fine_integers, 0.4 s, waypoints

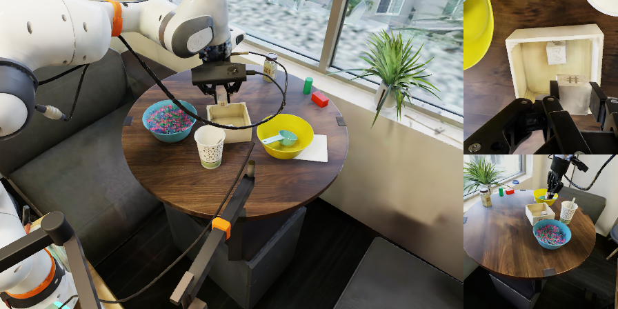R 643 -3 158, 16 2 -99, -72 68 -10, 30. Camera 104 -579 755, 49 48 -73, 71 -70 1
64348,-273,15834,-11879,27407,-671,2972

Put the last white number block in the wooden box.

70118,3472,10931,-13043,28529,-13,8
